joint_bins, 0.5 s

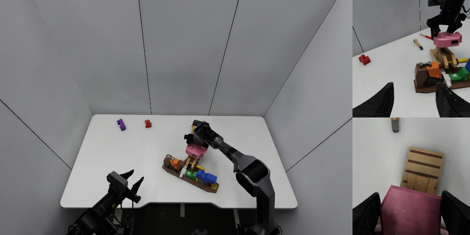R joints 36 120 -100 -14 63 54, 411 -71 134, 31 -2 -95, -22 -97 -5, 61. L joints -37 20 -21 17 27 -12, 178 201 257, 80 -49 -36, -55 -83 -7, 42. Camera -101 59 970, 63 -2 -77, 0 -100 2

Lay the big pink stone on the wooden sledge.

129 129 134 126 122 131 52 143 109 135 57 142 193 109
